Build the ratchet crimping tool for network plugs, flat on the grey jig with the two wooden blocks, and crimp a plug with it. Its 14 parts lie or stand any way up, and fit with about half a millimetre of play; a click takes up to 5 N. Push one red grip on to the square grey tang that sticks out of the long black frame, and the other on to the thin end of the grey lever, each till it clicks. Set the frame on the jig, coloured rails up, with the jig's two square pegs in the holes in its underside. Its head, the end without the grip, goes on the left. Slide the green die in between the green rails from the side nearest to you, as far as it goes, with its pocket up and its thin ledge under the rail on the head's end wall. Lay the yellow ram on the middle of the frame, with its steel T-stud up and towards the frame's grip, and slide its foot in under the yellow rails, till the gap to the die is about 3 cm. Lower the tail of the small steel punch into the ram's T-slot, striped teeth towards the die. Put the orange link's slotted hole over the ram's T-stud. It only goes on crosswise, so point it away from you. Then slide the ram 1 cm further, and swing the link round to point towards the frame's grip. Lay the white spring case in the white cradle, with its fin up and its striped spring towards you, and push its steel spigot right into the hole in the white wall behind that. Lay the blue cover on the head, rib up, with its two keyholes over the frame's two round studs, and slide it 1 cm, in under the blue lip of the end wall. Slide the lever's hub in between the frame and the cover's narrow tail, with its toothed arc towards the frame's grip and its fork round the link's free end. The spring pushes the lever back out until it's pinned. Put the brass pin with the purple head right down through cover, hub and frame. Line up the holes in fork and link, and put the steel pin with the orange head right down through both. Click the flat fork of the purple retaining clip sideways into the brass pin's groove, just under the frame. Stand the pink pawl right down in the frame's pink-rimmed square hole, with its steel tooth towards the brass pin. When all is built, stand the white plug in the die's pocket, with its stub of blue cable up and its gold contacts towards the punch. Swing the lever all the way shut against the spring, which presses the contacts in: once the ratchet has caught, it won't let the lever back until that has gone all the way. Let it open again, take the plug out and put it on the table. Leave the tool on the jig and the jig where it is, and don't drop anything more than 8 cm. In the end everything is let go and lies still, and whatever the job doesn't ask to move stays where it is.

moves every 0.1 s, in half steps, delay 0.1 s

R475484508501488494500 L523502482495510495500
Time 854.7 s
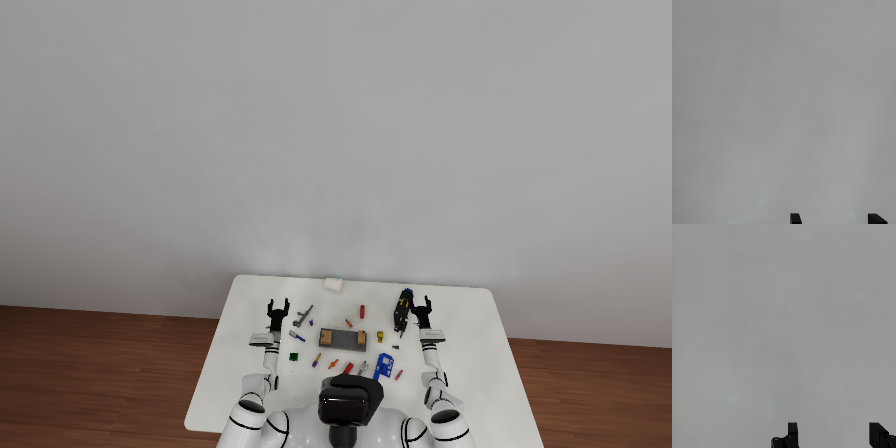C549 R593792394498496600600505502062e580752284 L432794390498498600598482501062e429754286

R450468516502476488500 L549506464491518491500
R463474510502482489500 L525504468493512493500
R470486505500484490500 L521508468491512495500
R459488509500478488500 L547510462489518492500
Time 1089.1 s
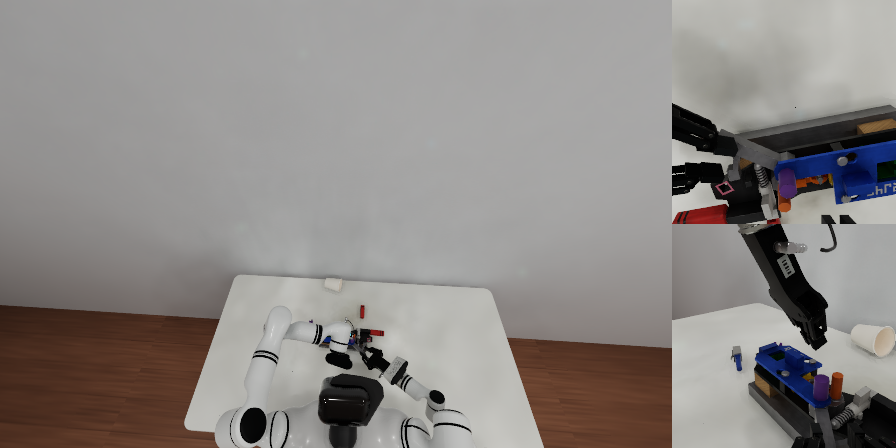C549 R527811340434541563569500572025e594749244 L505803360514588546405498532009e450707327

L449518526498530500500
L452512528498516500500
L454512528498516498505
L452516530498528498505e429510487
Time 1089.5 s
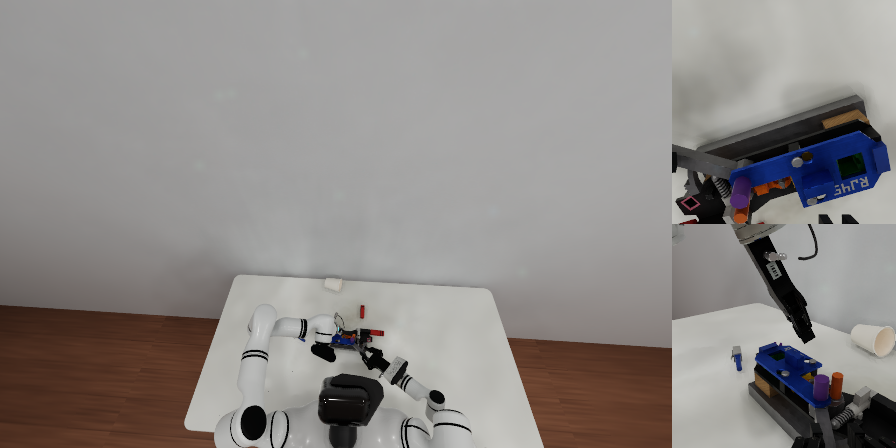C549 R527811340434541563569500572025e594749244 L499805364523588541413499550015e438706327

L450514528500514500500e444516489
L451514524500512498505
L451518526500528498500
L450514528500514500500
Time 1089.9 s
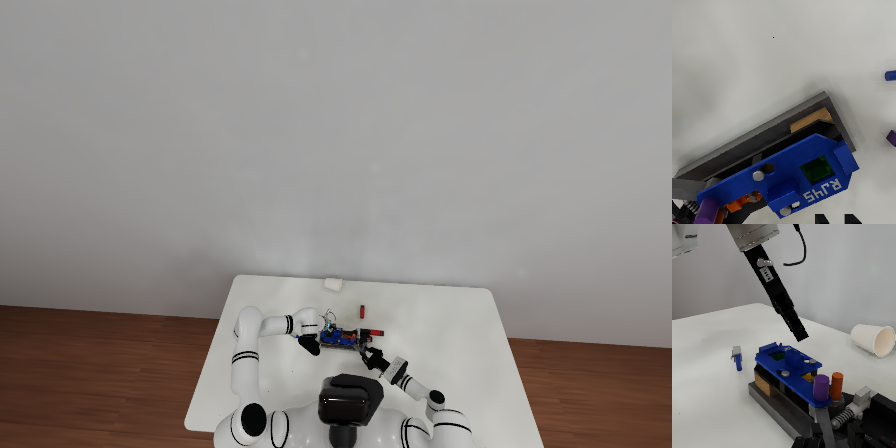C549 R527811340434541563569500572025e594749244 L489808369530588536424498565021e428708325

L456510527500514498500
L459514525500526498500e461518482
L449514526500514498500e463522482
L462516514497508496500
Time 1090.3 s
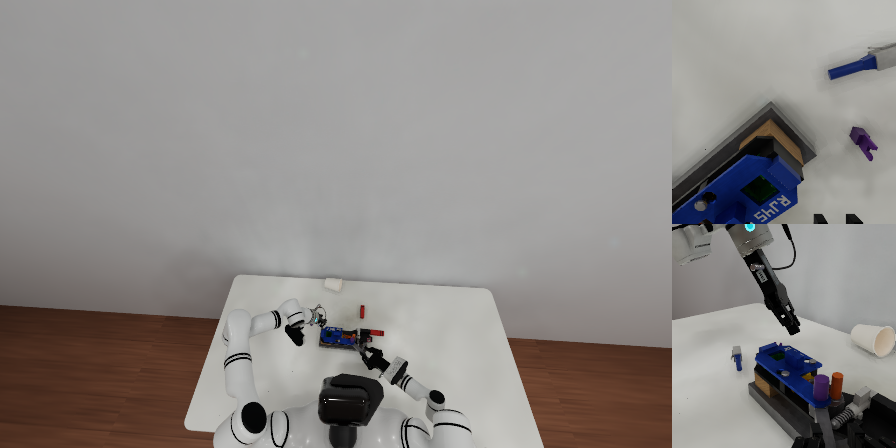C549 R527811340434541563569500572025e594749244 L480810374535588532434498575021e421709322

L470512515500512498500
L470508517502510498500
L477508510500508498500
L483506507
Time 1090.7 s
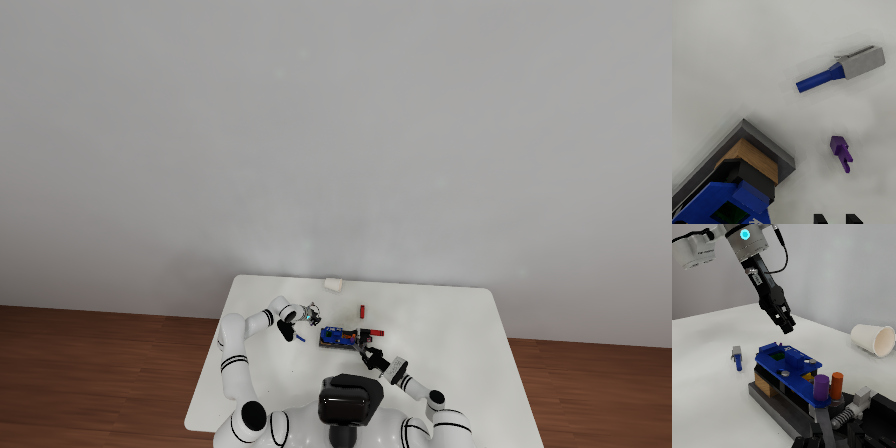C549 R527811340434541563569500572025e594749244 L475812377539587529442498581021e418711320

L488506504500502498500
L490506504500506498500
L485506506500504498500
L487506506500504498500
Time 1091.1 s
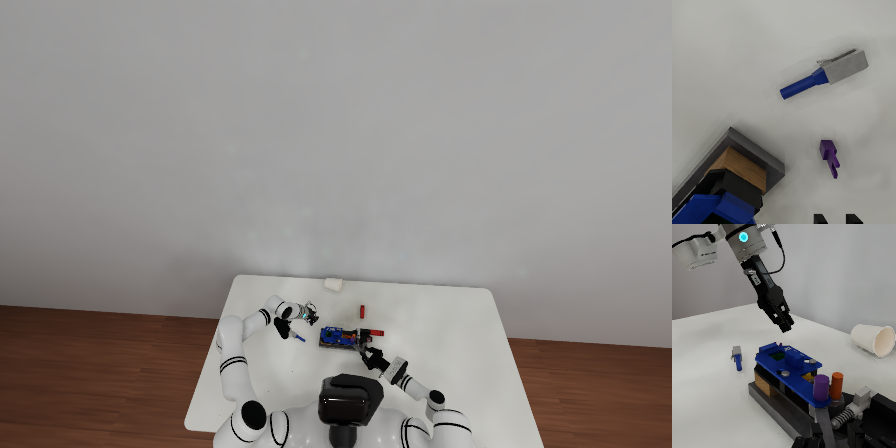C549 R527811340434541563569500572025e594749244 L473813379541587528445498584021e417713319

L486508504500504500500
L490506502500502500500
L496504499
hold
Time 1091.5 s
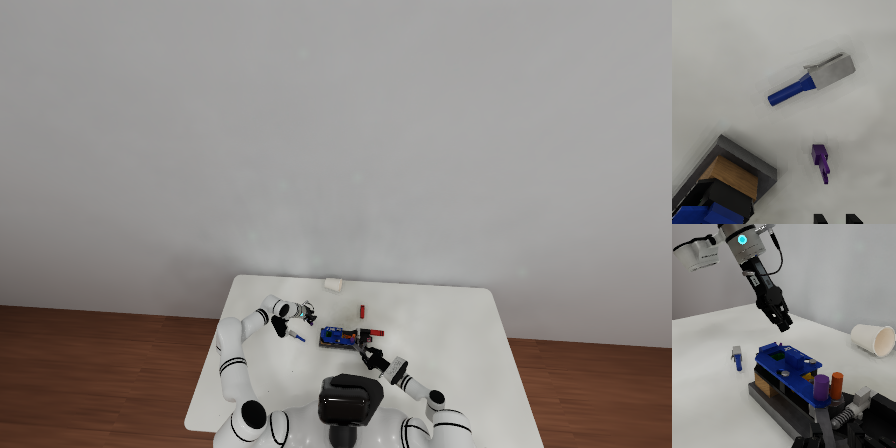C549 R527811340434541563569500572025e594749244 L471813380541587528447498585021e416715318

hold
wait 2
L487522492
L475540486
L477536483
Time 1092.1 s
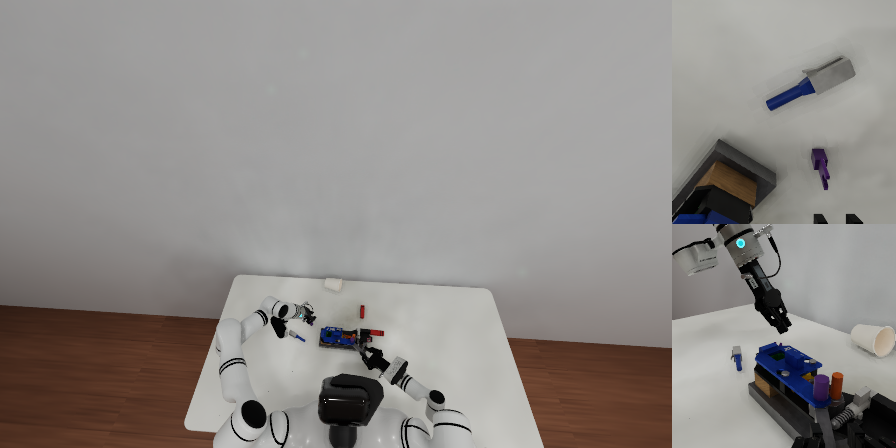C549 R527811340434541563569500572025e594749244 L469817378541587528447498585021e416716317

L488530490
L491530493
L491532493
L502524498
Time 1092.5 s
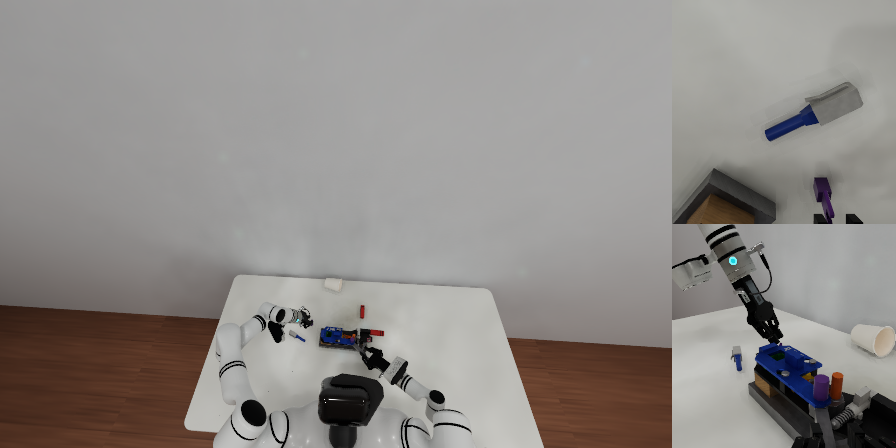C549 R527811340434541563569500572025e594749244 L466823377541587528447498585021e416721315

L508518501
L511514502
L509512505
L509512505
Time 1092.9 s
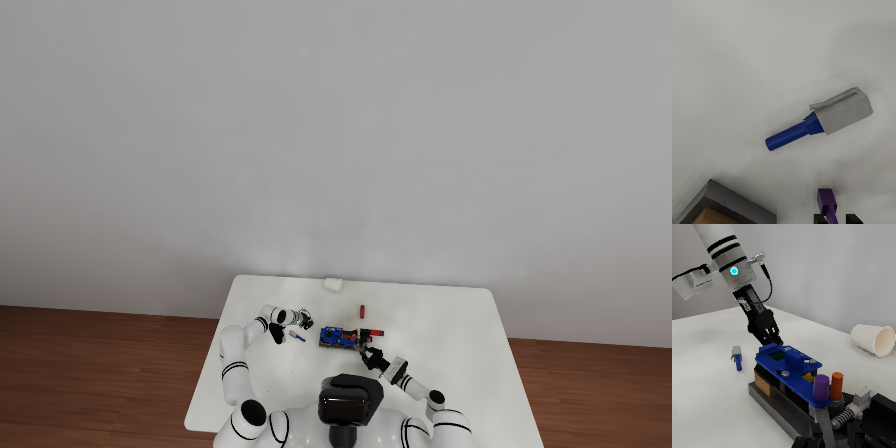C549 R527811340434540563569500572025e594749244 L467826377541587528447498585021e418724315

L511512502
L506506501
L506504501498500498495
L503504504500500500495
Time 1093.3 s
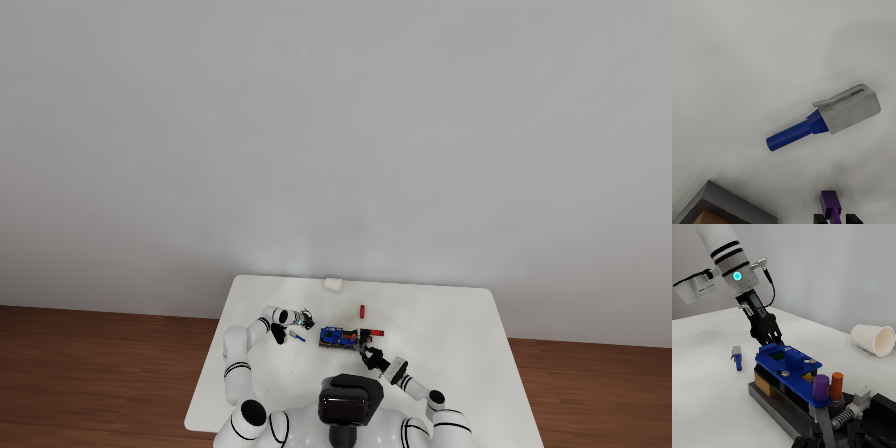C549 R527811340434541563569500572025e594749244 L468828378542587527447499585020e420725315

L504504499500500500489
L504500499500500500492
L502500500500500500494
hold
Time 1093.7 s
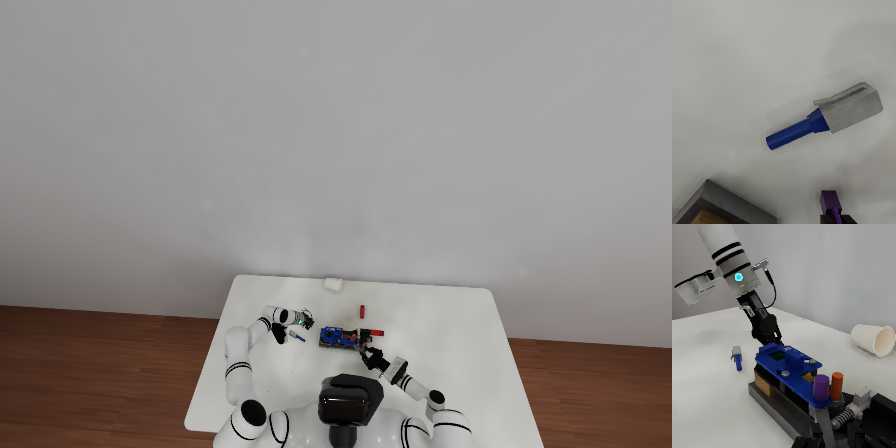C549 R527811340434541563569500572025e594749244 L469828378542587528446499584009e420726315

L500500500500502500491
L500500500500500500492
hold
hold
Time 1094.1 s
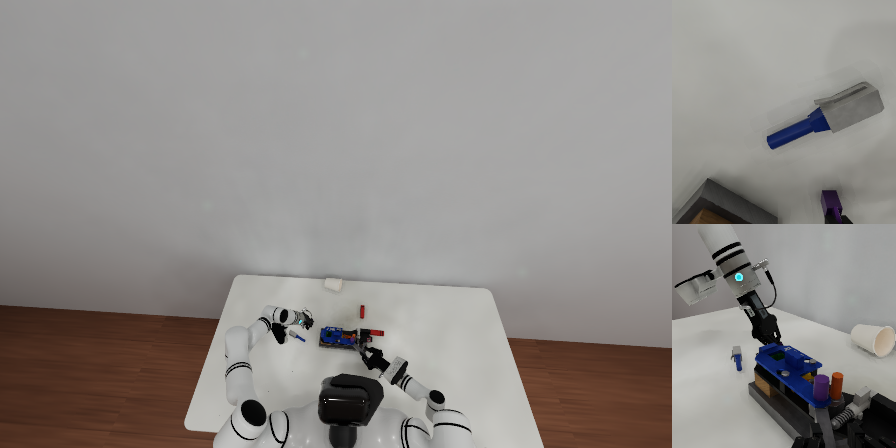C549 R527811340434541563569500572025e594749244 L469828378542587527446499584004e420726315

hold
hold
R473488506495500505500 L498486500
R447474512489500510500 L500472500
R459474513495498505500 L498478502
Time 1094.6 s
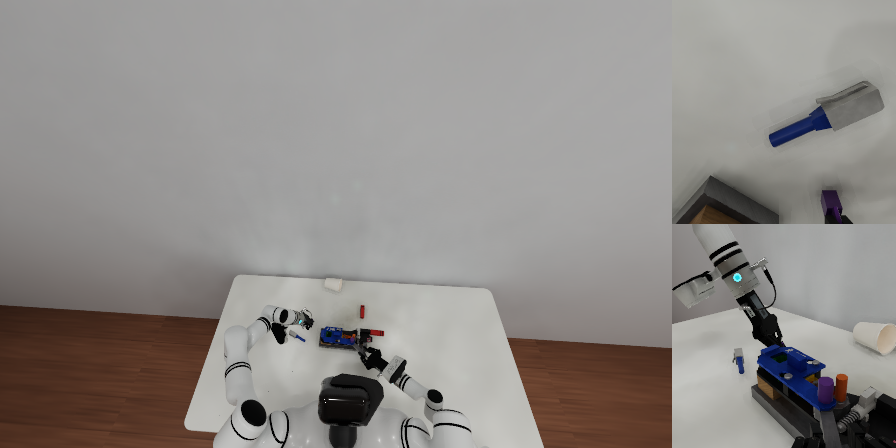C549 R521808341432541561569507572025e596748247 L469825378542587528446499584004e419723316

R464478514497500505500 L504474497496500501497
R450476514491502507500 L510462488491498497497
R438466516491500509500 L515454492491496495497
R443466521493498507505 L520454485485492494497
